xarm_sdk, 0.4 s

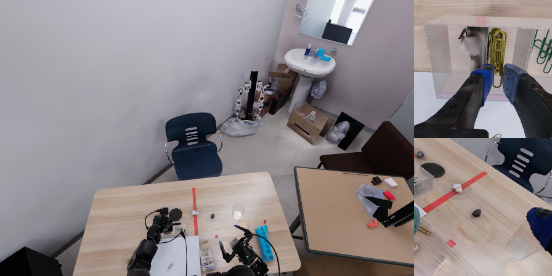R 238 -155 226, 82 51 -24, 56 -77 29, 94. L 350 162 58, 14 0 -99, 3 -100 1, 9. Camera -83 -59 1281, 67 -4 -74, -9 -100 -3
right.set_servo_cartesian([237.9, -155.5, 225.7, 129.3, -67.9, 84.7])
right.set_gripper_position(850)
left.set_servo_cartesian([350.1, 162.3, 57.9, 179.5, -8.3, 1.8])
left.set_gripper_position(77)

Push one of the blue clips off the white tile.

left.set_servo_cartesian([349.3, 159.1, 54.3, 179.4, -8.5, 1.0])
left.set_gripper_position(204)
